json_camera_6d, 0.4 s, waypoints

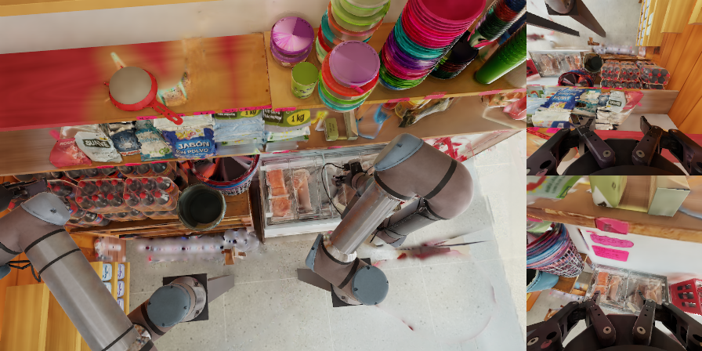R 346 -3 1402, -15 -16 98, 95 -29 9, 73. L -610 20 837, -4 -24 97, -99 11 -1, 88. Camera 1264, 0 -27 -96
{"right": {"position": [0.346, -0.003, 1.402], "rotation": [-0.272, -0.942, -0.199, 0.951, -0.294, 0.092], "gripper": 0.073}, "left": {"position": [-0.610, 0.020, 0.837], "rotation": [0.107, 0.964, 0.244, -0.993, 0.113, -0.012], "gripper": 0.088}}

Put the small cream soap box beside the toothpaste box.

{"right": {"position": [0.398, 0.051, 1.570], "rotation": [-0.464, -0.850, -0.249, 0.847, -0.508, 0.155], "gripper": 0.082}, "left": {"position": [-0.610, 0.020, 0.837], "rotation": [0.107, 0.964, 0.244, -0.993, 0.113, -0.012], "gripper": 0.088}}
